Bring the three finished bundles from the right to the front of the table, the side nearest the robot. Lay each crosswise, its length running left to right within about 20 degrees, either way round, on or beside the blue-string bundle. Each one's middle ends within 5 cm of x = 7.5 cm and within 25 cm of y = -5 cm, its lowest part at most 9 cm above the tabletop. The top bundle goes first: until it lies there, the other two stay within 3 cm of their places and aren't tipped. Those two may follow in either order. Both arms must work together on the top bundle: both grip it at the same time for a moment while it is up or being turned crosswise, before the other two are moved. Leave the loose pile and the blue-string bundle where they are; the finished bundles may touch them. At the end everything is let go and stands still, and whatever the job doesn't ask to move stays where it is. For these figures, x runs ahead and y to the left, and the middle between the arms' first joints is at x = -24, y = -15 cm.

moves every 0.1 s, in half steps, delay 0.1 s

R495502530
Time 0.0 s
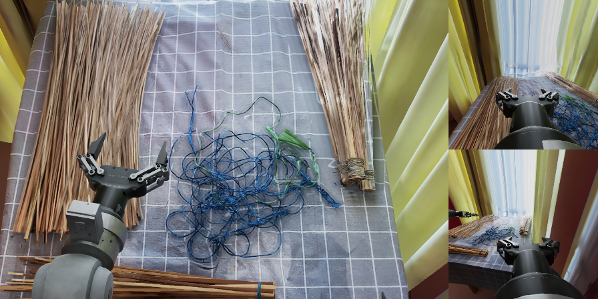C563 R572708298491529595600501509103e584653144 L464707363518529594598498481101e440697202

R491504558502502500500
R482502597508502500500e533604571
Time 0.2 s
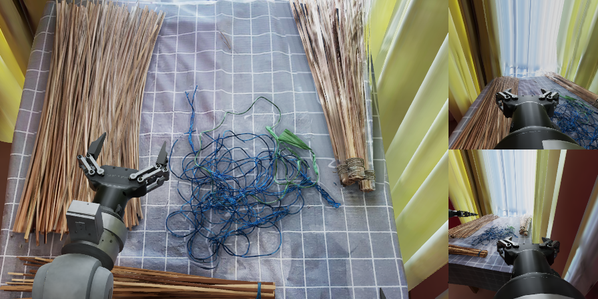C563 R571709306493529595600500508103e586661149 L464707363518529594598498481101e440697202

R478508621508502500500e536622596
R472506633508500500500
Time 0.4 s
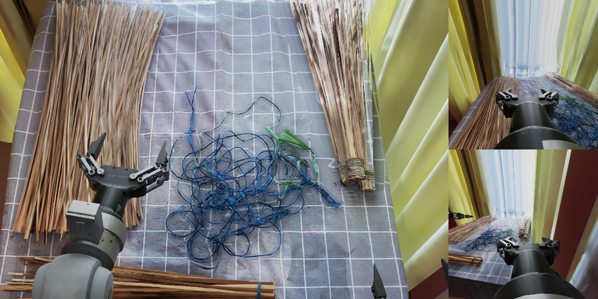C563 R569711315493527596600500507103e587670156 L464707363518529594598498481101e440697202

R474506637508502502500
R476506637508502502500e504600630
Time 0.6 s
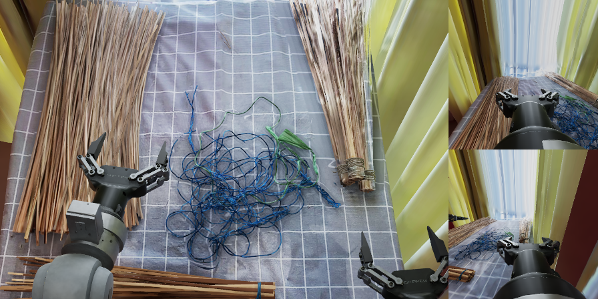C563 R566711332494524597600500506103e588684171 L464707363518529594598498481101e440697202

R476508637506502500500e510584638
R478512637
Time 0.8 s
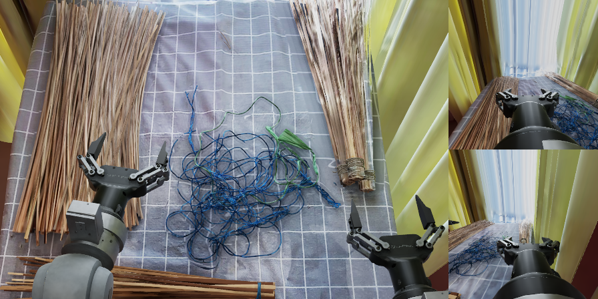C563 R564713346495523597600500506103e588693185 L464707363518529594598498481101e440697202

R480512637502502500500
R484512637498504500500
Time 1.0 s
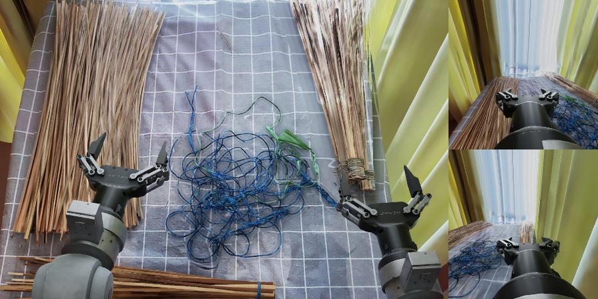C563 R562713356495522597600500505103e586697195 L464707363518529594598498481101e440697202

R484516637492504500500e503530648
R490514639488504501492e513516656
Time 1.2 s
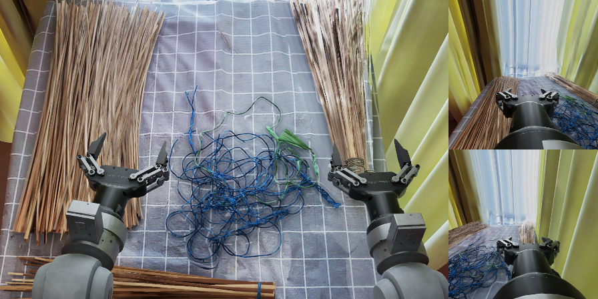C563 R561716373497527596600501503102e586701214 L464707363518529594598498481101e440697202

R494516638484500497492
R500516634480502499490
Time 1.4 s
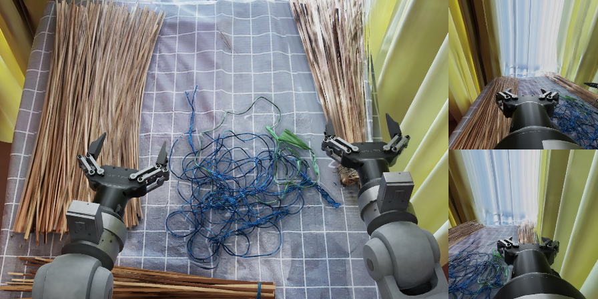C563 R560718387498533594600500502096e585701229 L464707363518529594598498481101e440697202

R500514630480504499494
R501510602484502501494e512470622
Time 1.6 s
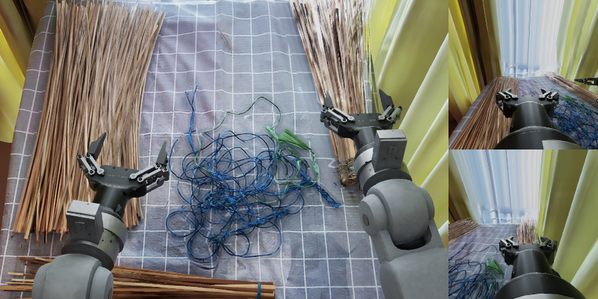C563 R561719397499538592600499501093e584700240 L464707363518529594598498481101e440697202

R499508574488502501500e526466595
R508508538494500496500
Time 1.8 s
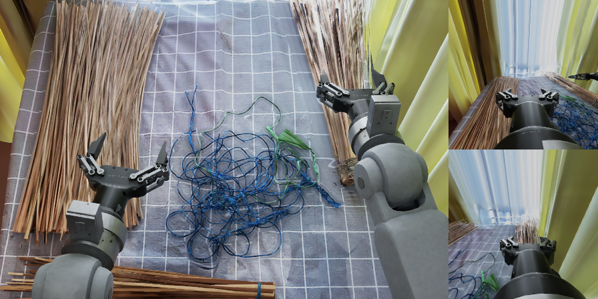C563 R561720404499543591600500500090e585697249 L464707363518529594598498481101e440697202

R501504512
R502506500
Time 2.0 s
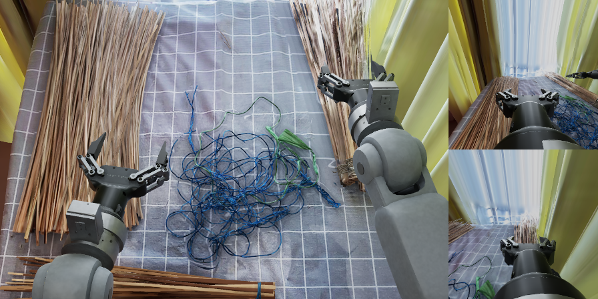C563 R561720406499543590600500501090e586696252 L464707363518529594598498481101e440697202

hold
hold
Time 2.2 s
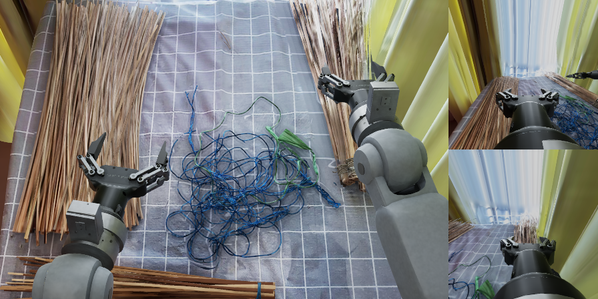C563 R561720406499543590600500501090e586696253 L464707363518529594598498481101e440697202

R498522508490500500500
R499540518482500499500
R497550528480500499500
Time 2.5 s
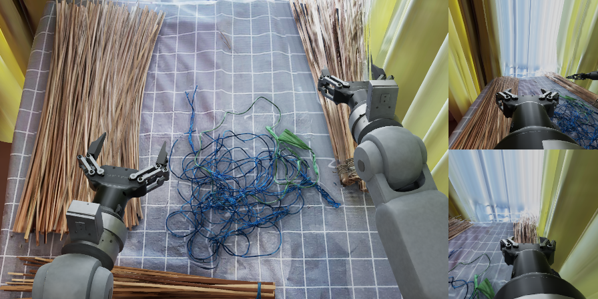C563 R561726408499551586600499501090e585694257 L464707363518529594598498481101e440697202

R495562530480500501500e513466561
R497556522486500501500e524470545
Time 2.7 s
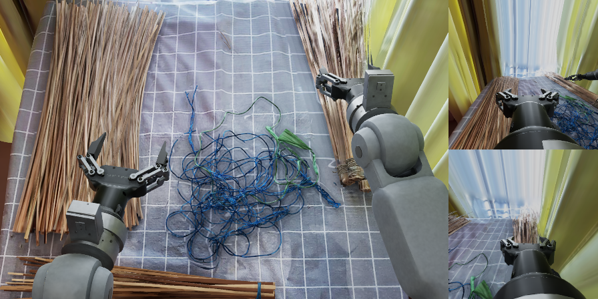C563 R559731410498555583600502501090e586692261 L464707363518529594598498481101e440697202

R509542514496500496500
R506524504500500498460
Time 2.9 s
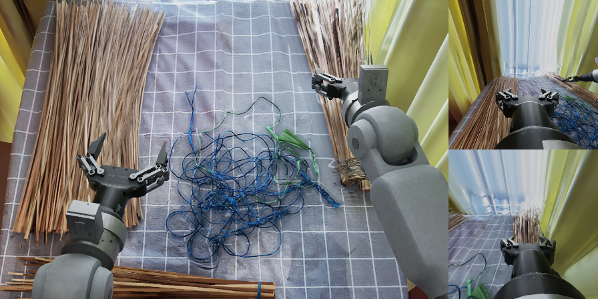C563 R560735412499557582600500501090e587690264 L464707363518529594598498481101e440697202

R502512500498500498460
R500500500500500500460
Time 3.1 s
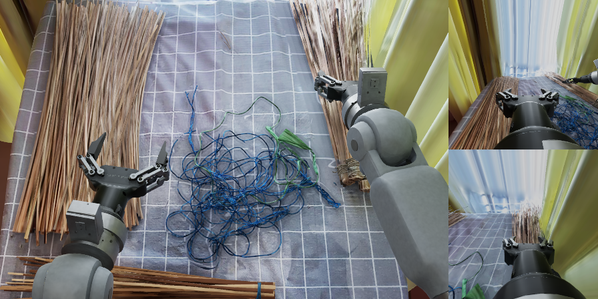C563 R560736412499557582600500501057e587690264 L464707363518529594598498481101e440697202

R500498502500500500460
R498498502500500500460
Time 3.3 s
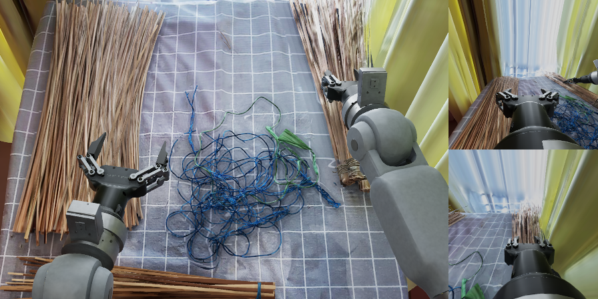C563 R560736412499557582600500501052e587690264 L464707363518529594598498481101e440697202

R498498500500500500460
R500498500500500500460
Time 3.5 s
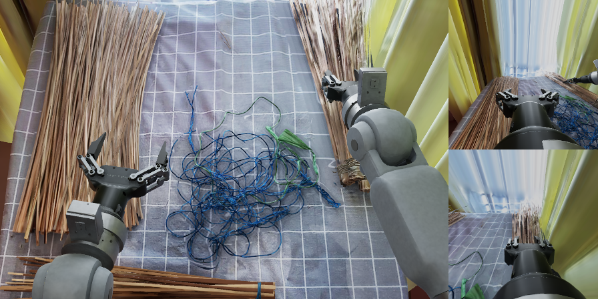C563 R561736412499557582600500501052e587690264 L464707363518529594598498481101e440697202

R494466500
R490434500
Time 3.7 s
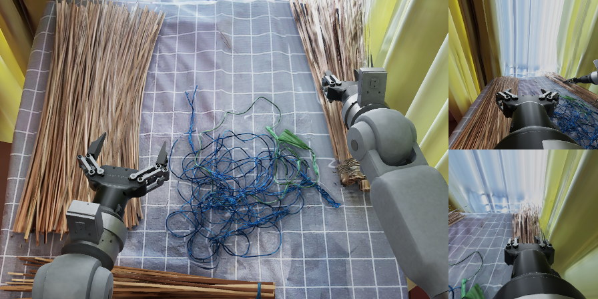C563 R560735411500558581600499501052e587690264 L464707363518529594598498481101e440697202

R472402501506500500490e523486513
R460390500508500502490e523484517
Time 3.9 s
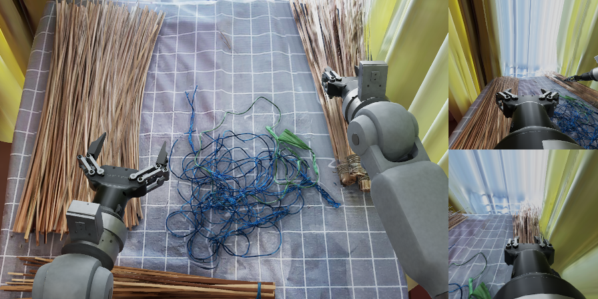C563 R557724411500557582600500500052e589689265 L464707363518529594598498481101e440697202

R470428501506498500490
R488470505
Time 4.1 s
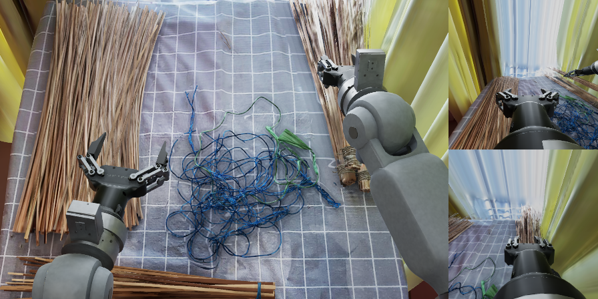C563 R555718411499556583600500501052e590688266 L464707363518529594598498481101e440697202

hold
hold
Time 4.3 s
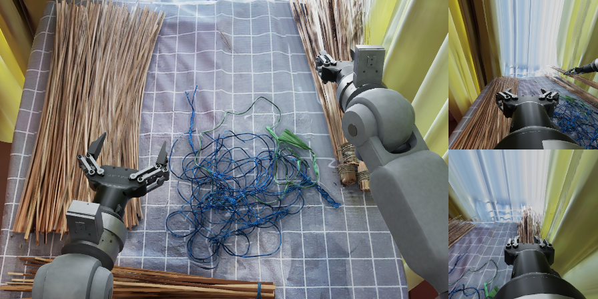C563 R555718411499556583600500501052e590688266 L464707363518529594598498481101e439697202

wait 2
R469496489500490500490 L489492488496508502500
R441494479500480500490 L479484477492516504500
R406490464502466500490 L456468466490522508500e388460497
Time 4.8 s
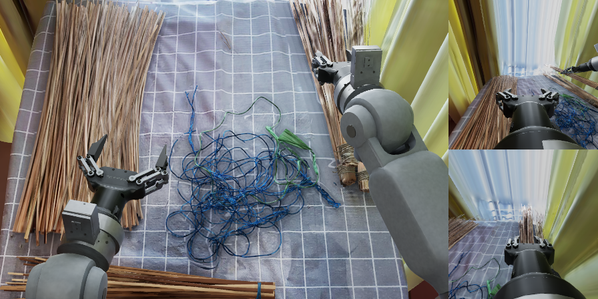C563 R549718409493556583600500508052e591688266 L462707360524532592597498476101e433695201

R388490455502458500490e554474507 L452464456488530511500e364442498
R380490452502456498490e557464519 L444458453487534515500
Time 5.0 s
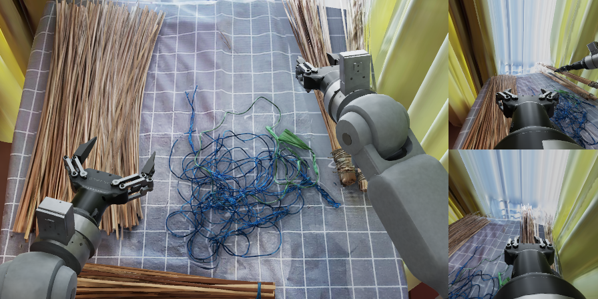C563 R534717403477556580596501527052e597685267 L457703354536539585592500461101e417688202

R380482454504454496490 L444460451485534513500
R377484448502454500490 L446460450485534513500
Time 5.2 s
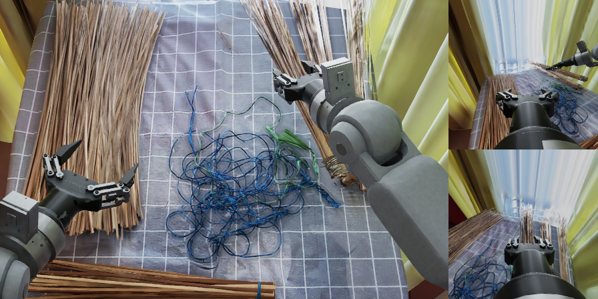C563 R524716399467555577592500539052e600683268 L453699350543544579588501452101e408682202

R381488441502454500490 L444468451485534513500e374378510
R389490431502454500490e532458533 L446478452485532515500e382366513
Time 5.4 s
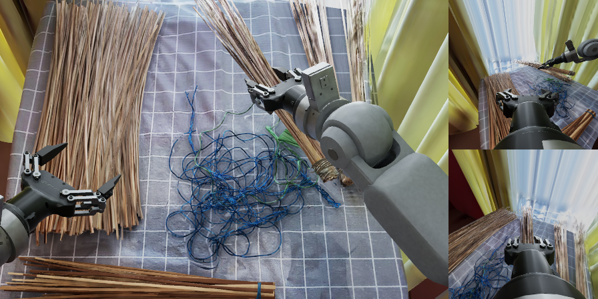C563 R511715393454555570584501554052e602680271 L449695344551550570581501441101e395671203

R394492423500452502490e532452535 L446488454483532515500
R408498412500452502490 L456496454483534513500
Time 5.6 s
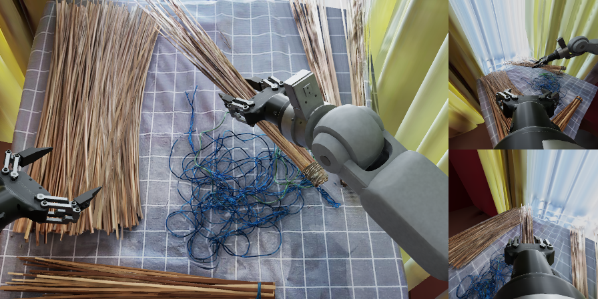C563 R499714384442554560573502568052e605676274 L445694339557557560572501431101e385659205

R415502404498454502490 L454500458485534513500
R423506391496454502490 L460510458485534513500e454406536
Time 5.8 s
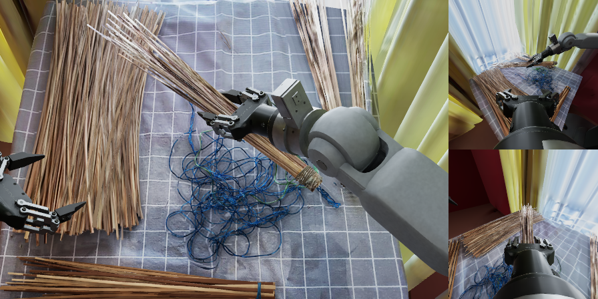C563 R488715371429554546557504582052e607673276 L440693333562564545559499419101e379647209

R429504389498454504490 L462516462485534515500e460410542
R441508383498456506490e517474513 L470524461485534515495
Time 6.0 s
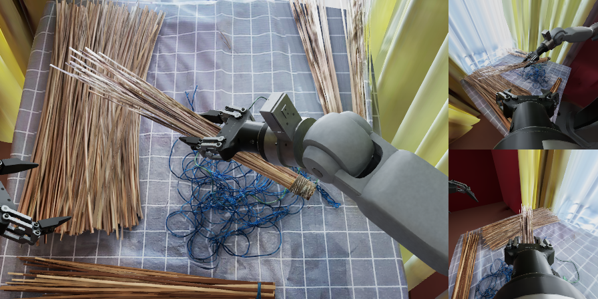C563 R482715362423553536545506589051e607671277 L438694329564568536550498414101e376641213

R448512378496458504490e513478513 L474530463485532513495
R454514376494456504490 L480538461485534513494
